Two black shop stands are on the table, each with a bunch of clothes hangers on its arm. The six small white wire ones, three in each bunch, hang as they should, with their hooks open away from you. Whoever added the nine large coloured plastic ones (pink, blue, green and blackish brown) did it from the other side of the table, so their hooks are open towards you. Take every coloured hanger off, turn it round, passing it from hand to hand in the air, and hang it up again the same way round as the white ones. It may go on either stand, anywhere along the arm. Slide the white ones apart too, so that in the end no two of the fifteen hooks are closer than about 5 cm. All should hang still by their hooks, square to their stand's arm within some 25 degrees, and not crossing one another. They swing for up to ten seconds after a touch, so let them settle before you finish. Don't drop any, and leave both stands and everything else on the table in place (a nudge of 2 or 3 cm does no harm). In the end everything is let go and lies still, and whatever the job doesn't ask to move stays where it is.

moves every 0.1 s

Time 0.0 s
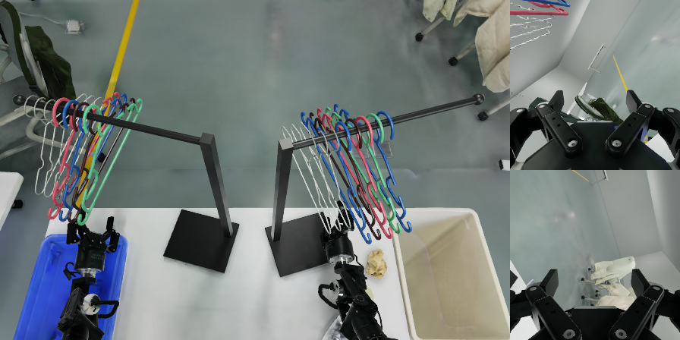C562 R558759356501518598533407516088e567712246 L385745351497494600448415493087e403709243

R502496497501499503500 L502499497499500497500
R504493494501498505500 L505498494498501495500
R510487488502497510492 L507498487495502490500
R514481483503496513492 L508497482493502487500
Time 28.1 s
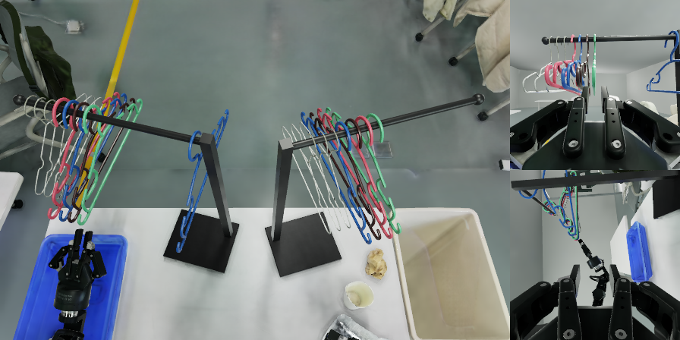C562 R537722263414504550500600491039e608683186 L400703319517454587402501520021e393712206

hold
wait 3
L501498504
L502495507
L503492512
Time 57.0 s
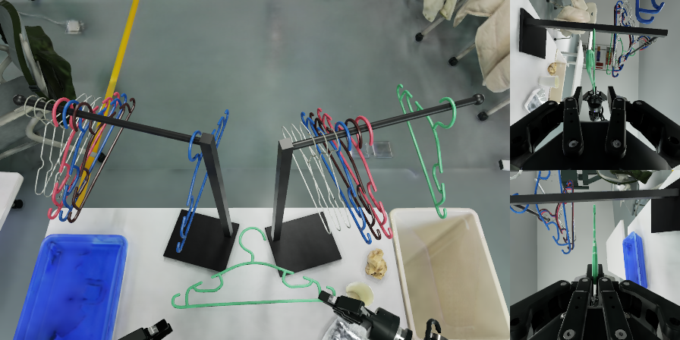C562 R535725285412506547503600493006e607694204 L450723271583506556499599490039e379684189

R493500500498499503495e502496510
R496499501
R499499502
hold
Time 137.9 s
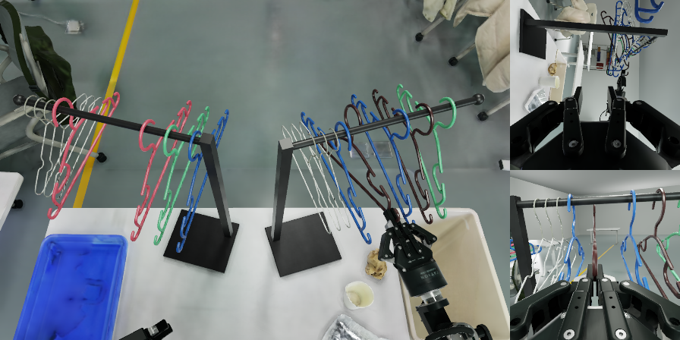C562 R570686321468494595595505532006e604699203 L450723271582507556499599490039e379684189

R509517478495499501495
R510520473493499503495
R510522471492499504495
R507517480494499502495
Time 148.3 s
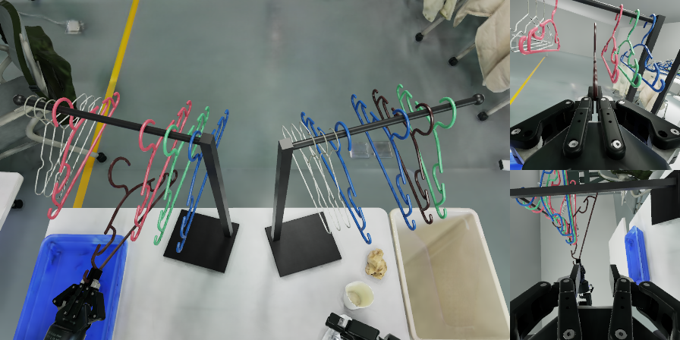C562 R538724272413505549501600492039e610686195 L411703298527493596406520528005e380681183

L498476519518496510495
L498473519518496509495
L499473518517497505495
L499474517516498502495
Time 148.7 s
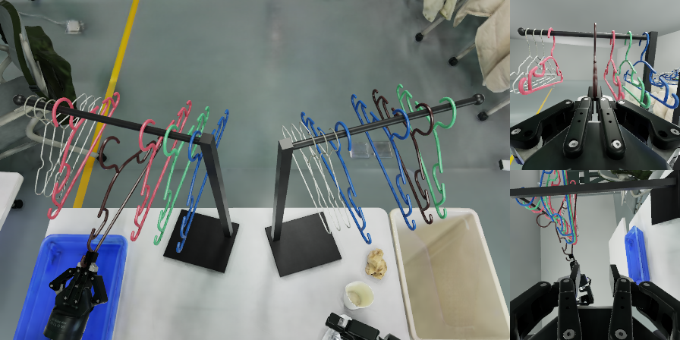C562 R538724272413505549501600492039e610686195 L411693305525473593404504527005e381691189

L501479521513498500495
L503483525510499500495
L505491528507500500495
L506498528506500500495
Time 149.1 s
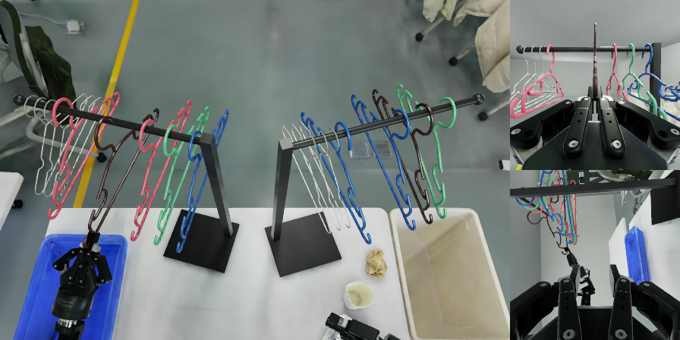C562 R538724272413505549501600492039e610686195 L413689315525462589404500527005e384700198

L506507526504501500495
L505510522504501499495
L502506513
L502508510
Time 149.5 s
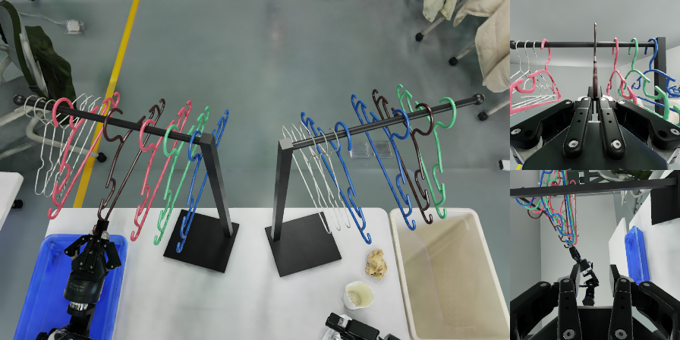C562 R538724272413505549501600492039e610686195 L414693322526459587404500528005e387707207

L502511509502500500495
L503512508
L502507506502500499495
L501507504502500499495
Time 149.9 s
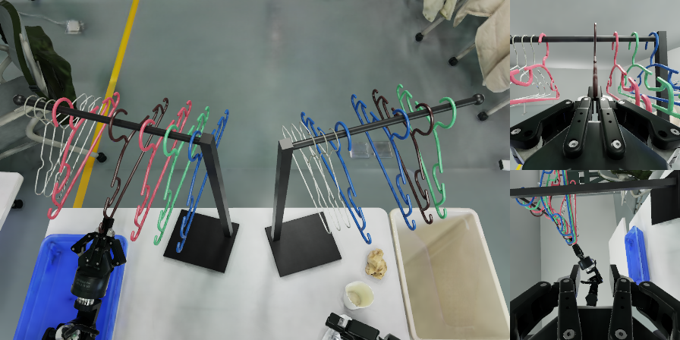C562 R538724272413505549501600492039e610686195 L415697325526457586404499528005e390710210

L501507503
L501506503502499499495
L501505502
L501506502
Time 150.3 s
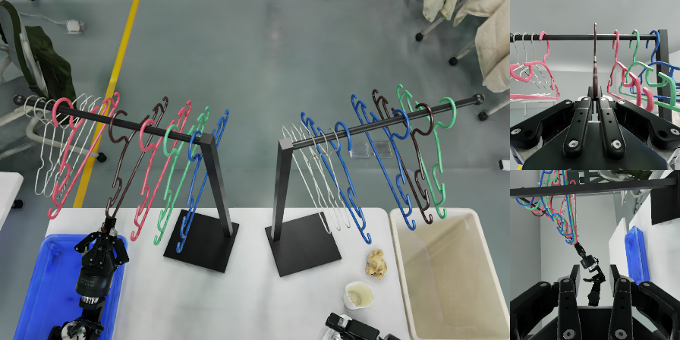C562 R538724272413505549501600492039e610686195 L416699326525455586404500528005e392712212

L501506502
L502506503501500500495e512510503
L501504502e512510501
L501503501
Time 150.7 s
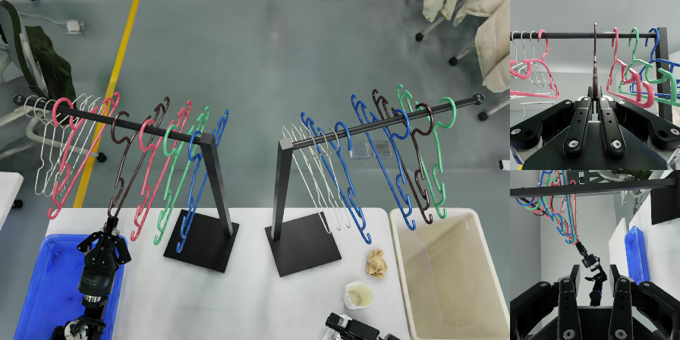C562 R538724272413505549501600492039e610686195 L416700326525454585404499528005e395715213

hold
hold
L499502500
L499502500
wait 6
L504504502501499498495
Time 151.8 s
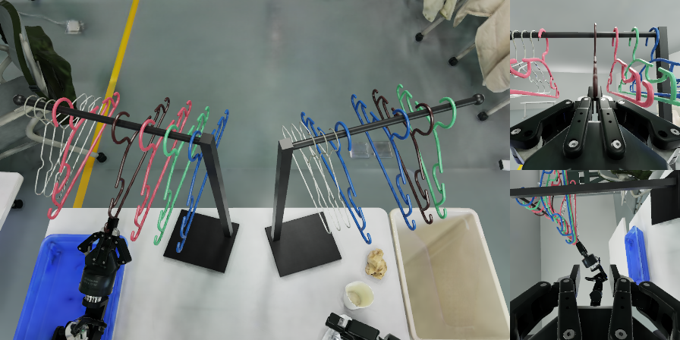C562 R538724272413505549501600492039e610686195 L416701326524454585404500527005e396715213

L509508503502498496495
L509508502502499496495
L504506501
L501502501501500500517
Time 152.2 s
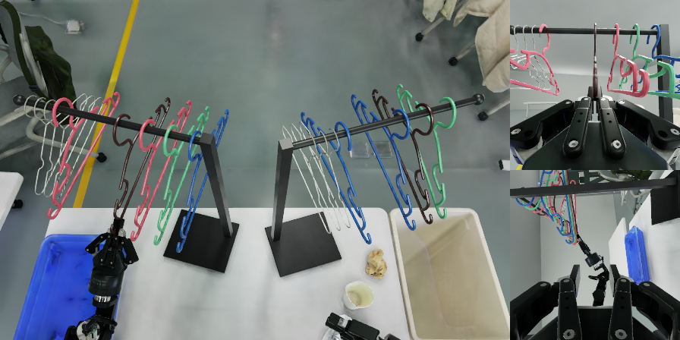C562 R538724272413505549501600492039e610686195 L418704327521452585403503526006e400718214

L501499500500500500517e506504499
L502499500500500500513e505504498
L503501499
hold
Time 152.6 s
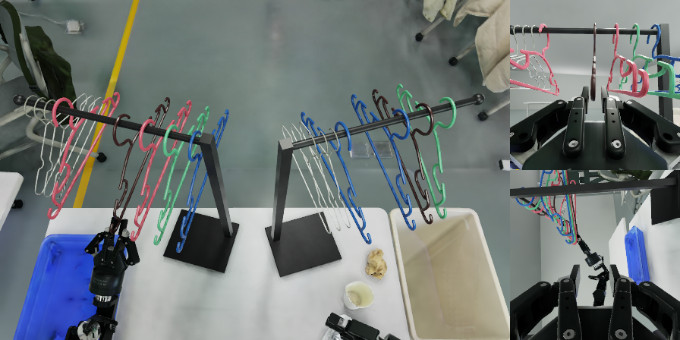C562 R538724272413505549501600492039e610686195 L419704327521452585403503526021e401719214

hold
hold
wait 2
L498502496
L497504493
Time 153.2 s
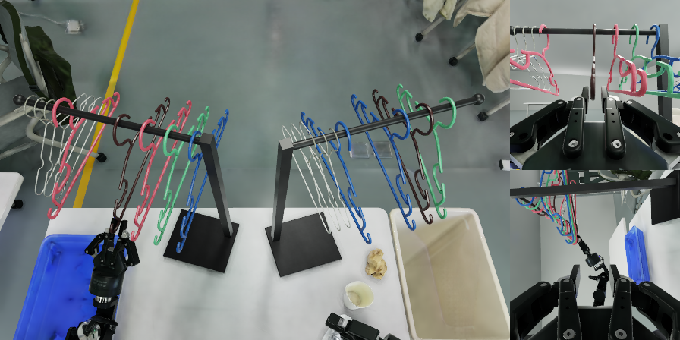C562 R538724272413505549501600492039e610686195 L418705326521452585403502526021e401719213

L496510484
L496514476
L482511481498500500500e499499480
L469505489496499501500e492494485
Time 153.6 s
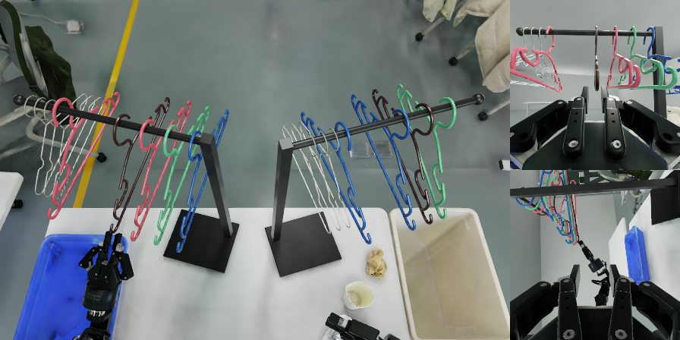C562 R538724272413505549501600492039e610686195 L413708319521452585403503525021e400718207

L476503495496498501500
L477499499495499502500
L471494502495499502500
L469492503496498502500
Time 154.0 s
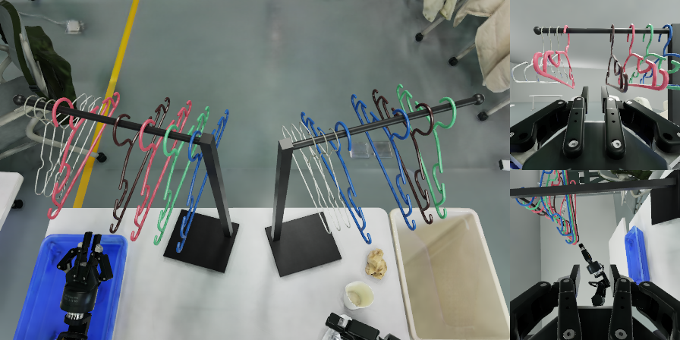C562 R538724272413505549501600492039e610686195 L402707319520458589403503523021e395714205

L471493504495498502500
L471493504495499502500
L474492503496499502500
L482495503497499502500e485484501
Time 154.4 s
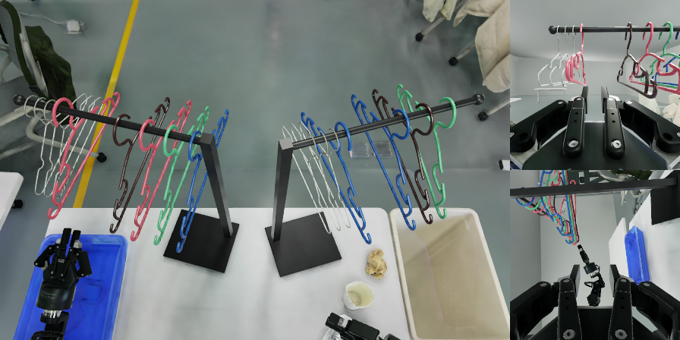C562 R538724272413505549501600492039e610686195 L391704321518464591402502521021e390709205

L486496503497500502500e486485502
L486495503
L488495502498499501500
L491497502
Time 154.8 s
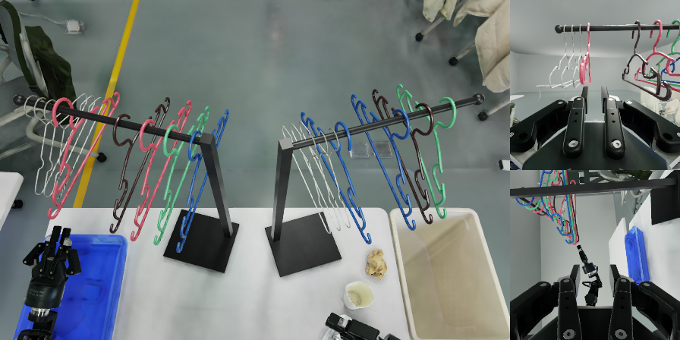C562 R538724272413505549501600492039e610686195 L386702322518467593402501520021e386705205

L493497501
L494498502e493491502
L494497502499500500500e492490502
L494496502
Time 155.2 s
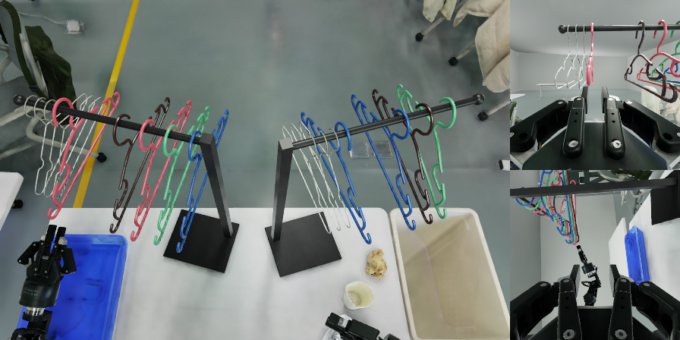C562 R538724272413505549501600492039e610686195 L384702322518468593402501519021e384702206

L494497501499500501500
L496499501
L498499501
hold
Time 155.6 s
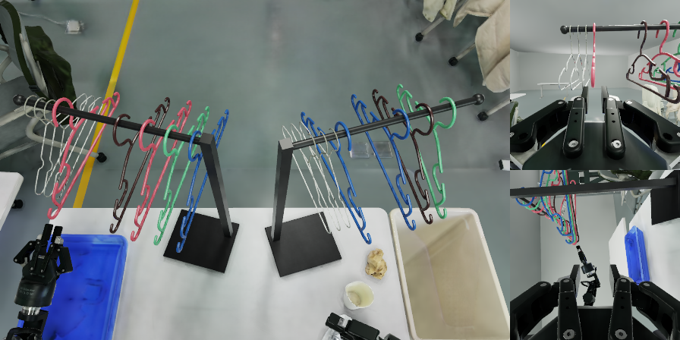C562 R538724272413505549501600492039e610686195 L382701322518468593402501519021e383702207

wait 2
L502499505
L503498509
L503496514
L503495516
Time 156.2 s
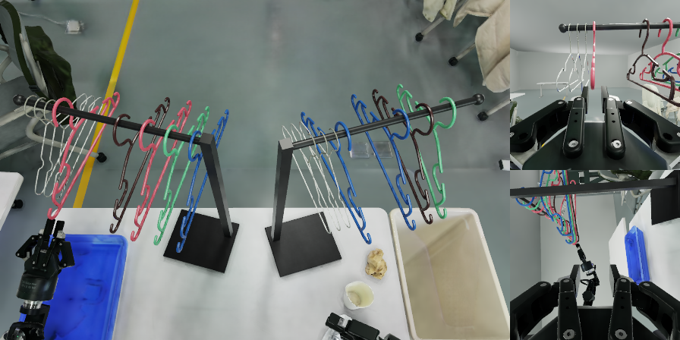C562 R538724272413505549501600492039e610686195 L383700326518469593402501519021e384702209

L504494515
L503496510
L502497508e497495507
L502498507e497495506
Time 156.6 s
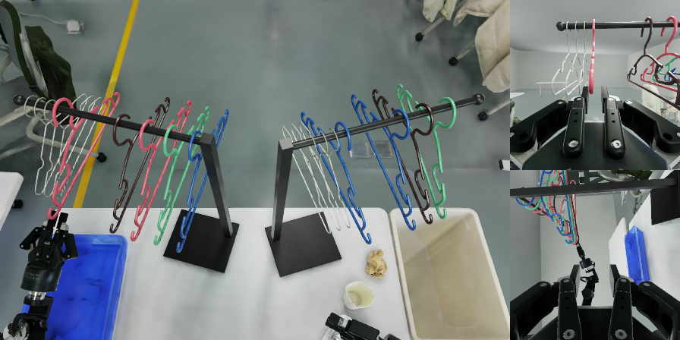C562 R538724272413505549501600492039e610686195 L384699330518469593402501520021e383701213

L501495507
L501496506
L502498506
L502499506
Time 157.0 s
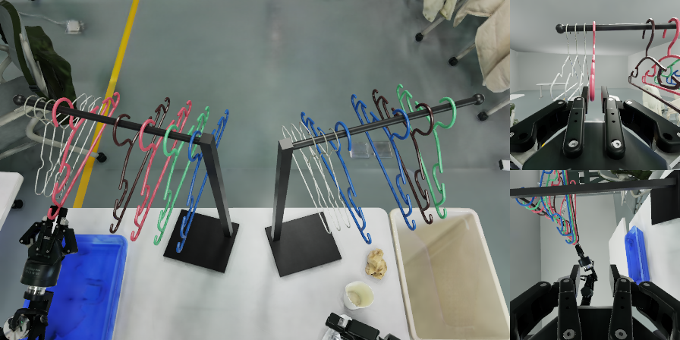C562 R538724272413505549501600492039e610686195 L384698332518468593402501519021e383701215

L502499506
L501500503500500500479
L500500501500500500479
L500501500500500500489
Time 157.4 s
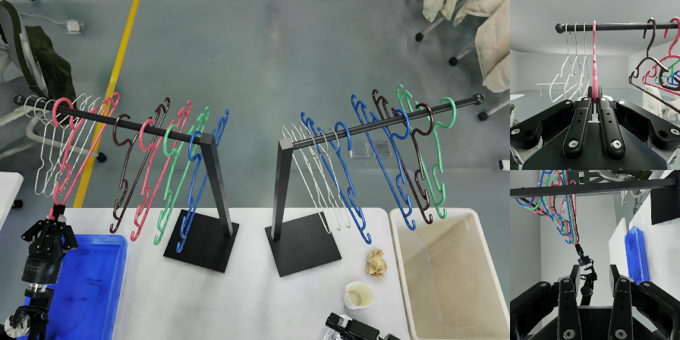C562 R538724272413505549501600492039e610686195 L384697334518468593402501519006e383701216

L501501500500500500494
L501501500500500500494
L501501500500500500494
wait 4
L502497499499500501494
L504493498
L506485496498500501494
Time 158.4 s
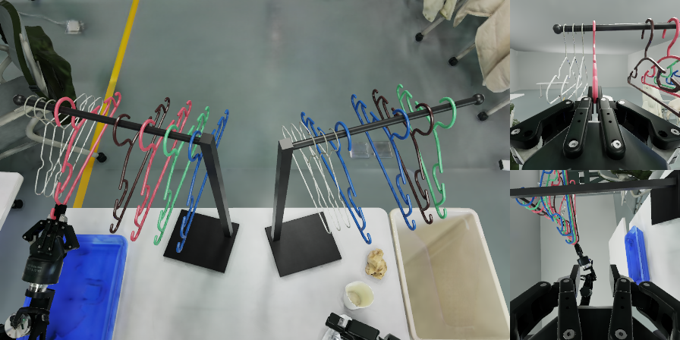C562 R538724272413505549501600492039e610686195 L386696333518470594402501519006e382700215

L507479496497500501494
L510476500497500502494
L511477504497500502494
L512478509496500502494
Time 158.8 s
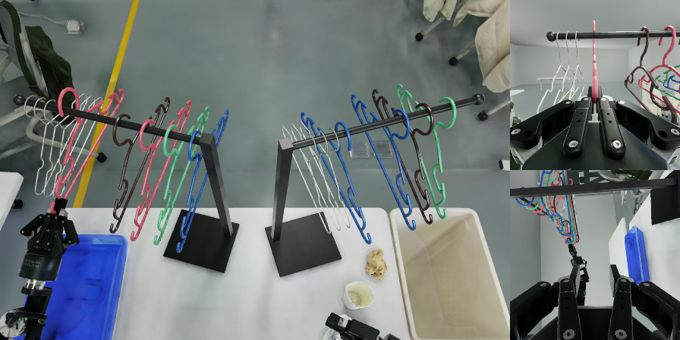C562 R538724272413505549501600492039e610686195 L390688334518475595402500519006e379694213

L512480513496500502494
L513486514496501501494
L513493514495501501494
L511502508495501501494
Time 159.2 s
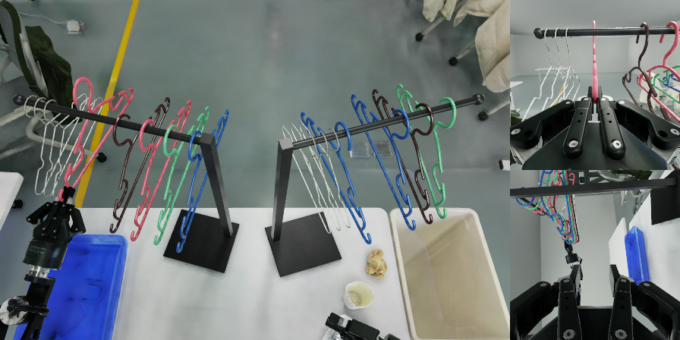C562 R538724272413505549501600492039e610686195 L395686339519483597402500520006e378691216

L509506502496501501494
L506514494495500500494
L505517489495500499494
L503520483494501498494
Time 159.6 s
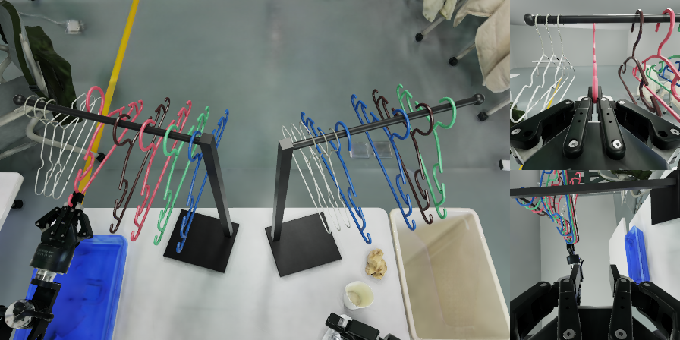C562 R538724272413505549501600492039e610686195 L398691337520489597402502521006e377690213

L501519479495501498494
L501521474494502497494
L502523470492502495494
L500516479494501497494
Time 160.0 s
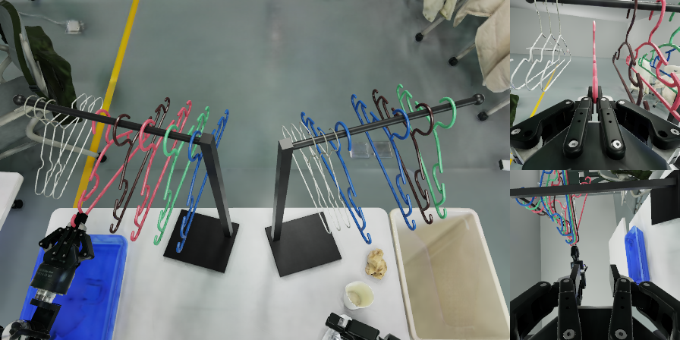C562 R538724272413505549501600492039e610686195 L399699327522497597403508522006e376687205

L501515478492502495494
L503515473490504491494
L504518474490504493494
L503519474489503492494
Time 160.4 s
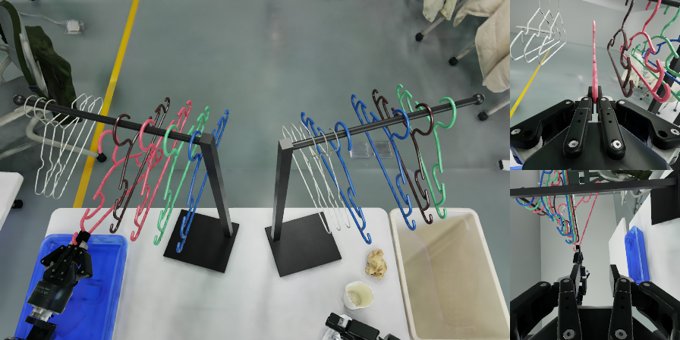C562 R538724272413505549501600492039e610686195 L401704318527505596406522525006e375681198

L505518470487504489494
L503514479491503493494
L503515480491503493494
L506513475488505489494
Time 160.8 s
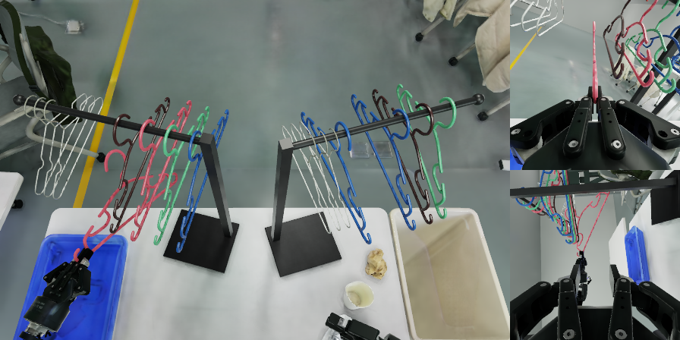C562 R538724272413505549501600492039e610686195 L403709308533515593411538526006e375675193

L508517471485506488494
L508518471485505488494
L511516473486505487494
L513514475486506487494
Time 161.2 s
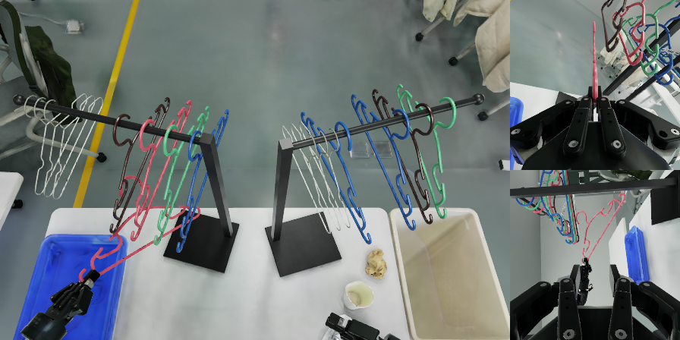C562 R538724272413505549501600492039e610686195 L407716297545526586422558523006e376669190

L518510479487506486494
L521508482488506486494
L528506486489507486494e501508499
L532503490490507485494e501514500
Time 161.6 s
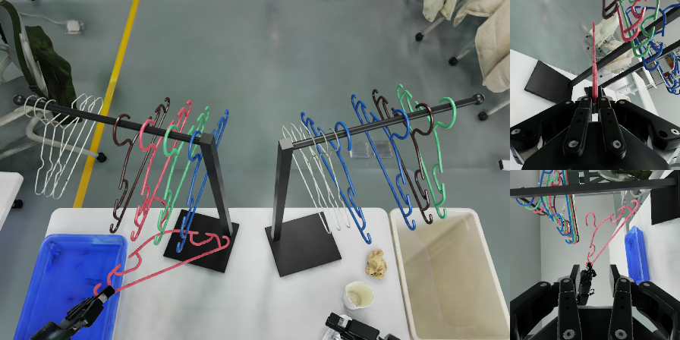C562 R538724272413505549501600492039e610686195 L417720290558530576438576517006e376669190

L534498494491506484494
L536498496492507484494
L537498497492507485494e500522508
L536496499492507485494e501525509
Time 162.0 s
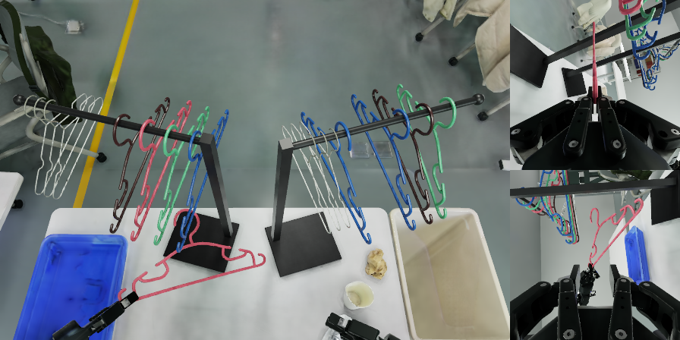C562 R538724272413505549501600492039e610686195 L432722286571527565457590509006e375675192

L523495501496504490494
L521496502497504490494
L526499499494506488494
L520497501496505491494
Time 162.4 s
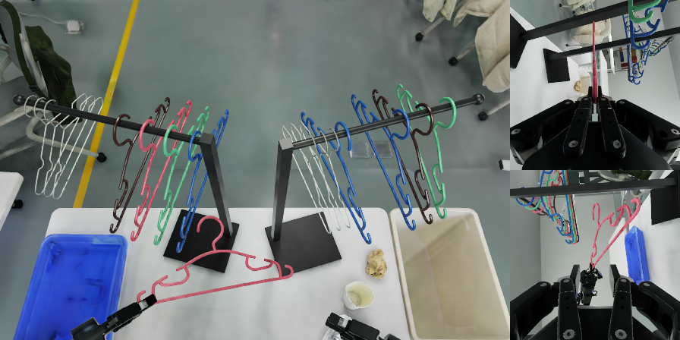C562 R538724272413505549501600492039e610686195 L441722285579521558471596504006e376682196

L517496503497504491494
L518500500495505490494e500508516
L517499501496505490494e499506518
L508496504499503495494
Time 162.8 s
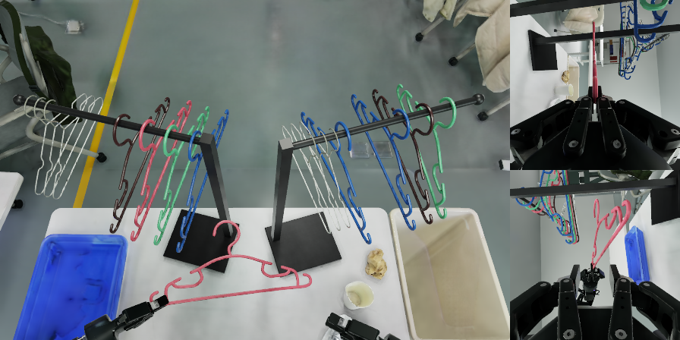C562 R538724272413505549501600492039e610686195 L448723285585515551483599499006e376686201

L507497503499503495494
L508500500497504493494
L508499501497504493494
L507499502498504494494e500502514
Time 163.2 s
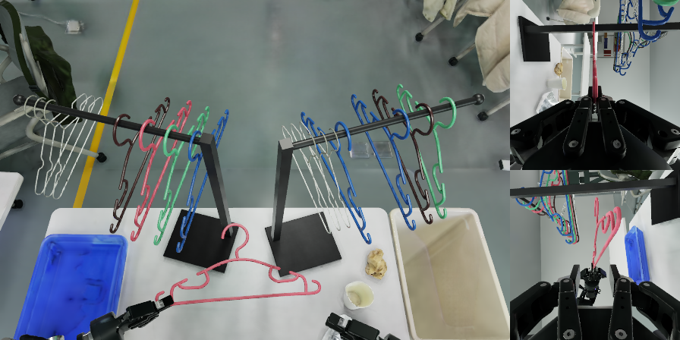C562 R538724272413505549501600492039e610686195 L451724284589510545491599495006e377690204

L506498501498503495494e499500514
L502496504
L502499502499503496494
L503502500498505493494
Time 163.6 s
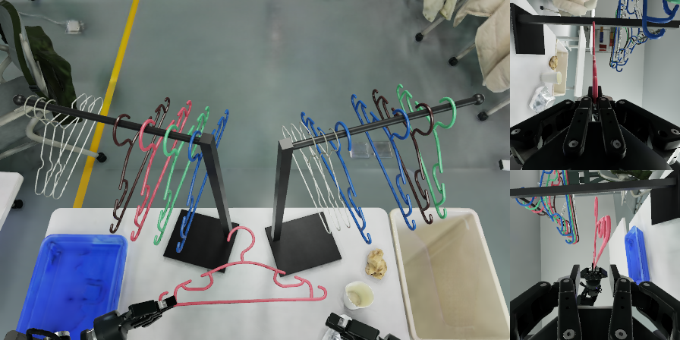C562 R538724272413505549501600492039e610686195 L453725284591506541497600492006e377690208

L504501502498505493494
L502497504500502497494
L499494505
L499497502
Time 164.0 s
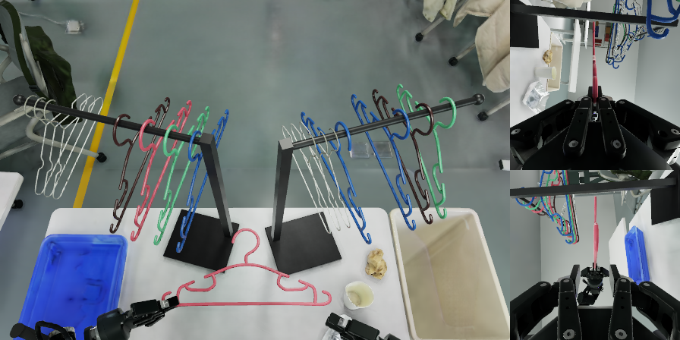C562 R538724272413505549501600492039e610686195 L454725284592503538501600491006e377690213

L499498502
L499498502
L499498502
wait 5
R496500507500499500500
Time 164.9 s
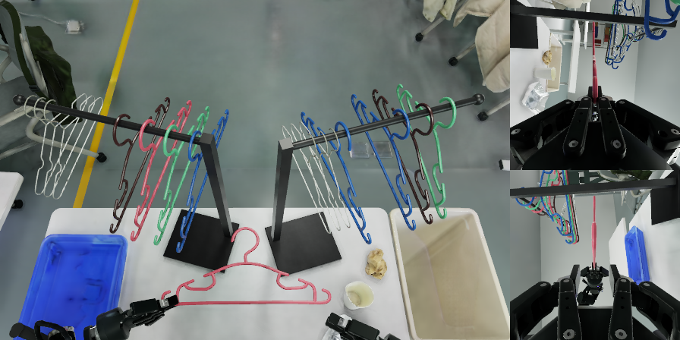C562 R538724272413506549502600491039e610686195 L454725284592503539501600491006e377690213

R492501515500497501500
R494499512501497501500
R494498512501497501485
R493500511500497500485
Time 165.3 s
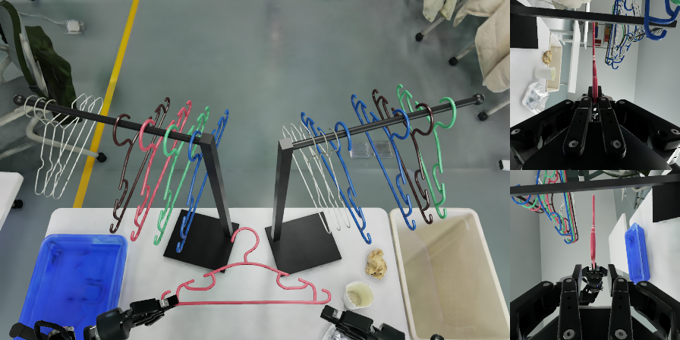C562 R536724277411505545501600491031e609690199 L454725284592503539501600491006e377690213

R493499513501497501490
R495499510e501501516
R496499508500498500500e502498515
R497499507
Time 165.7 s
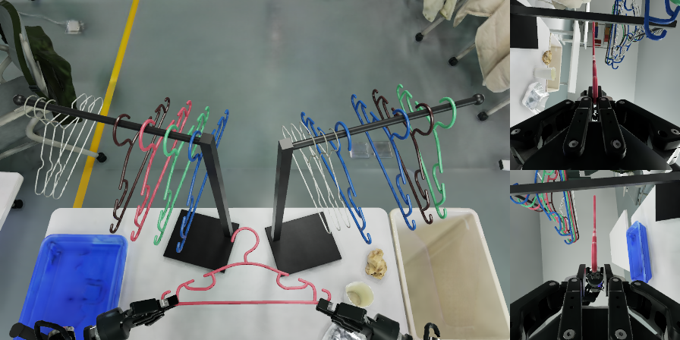C562 R534724280409504542501600491025e609692204 L454725284592503539501600491006e377690213

R497499507501498500500
R497500505
R497500506500498500500e501498511
R497500505e502496511
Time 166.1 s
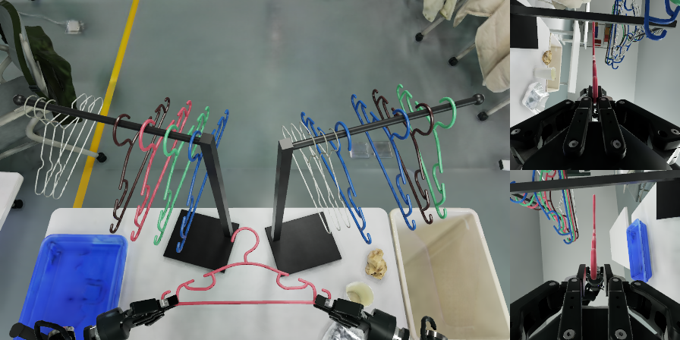C562 R532725282408504540501600491025e608693207 L454725284592503539501600491006e377690213

R499498504501500500475
R500499502501500500475
R500501500500500500487
R500501500500500500495
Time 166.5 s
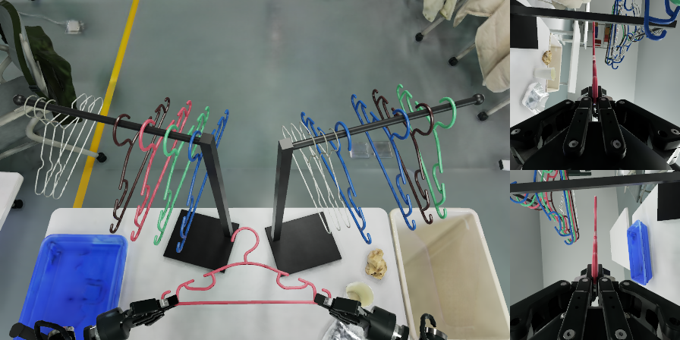C562 R532724283408504540501600492006e608692209 L454724284592503539501600491006e377690213

R500501499500500500495
R500500499500500500495
hold
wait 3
L500500499500500500535
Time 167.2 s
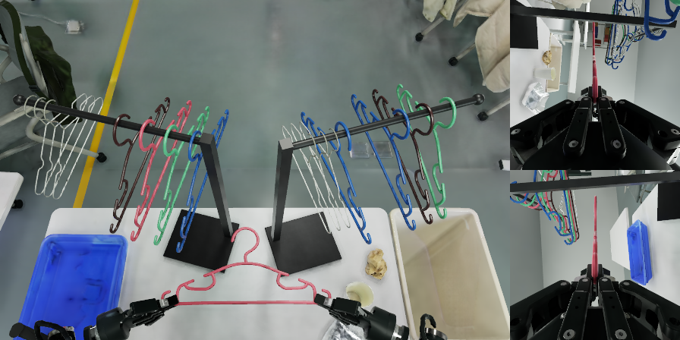C562 R532724283408504540501600492006e608692208 L454724284592503539501600491009e377690213

L500500499500500500535
L500500499500500500527
L500500500500501500508
hold
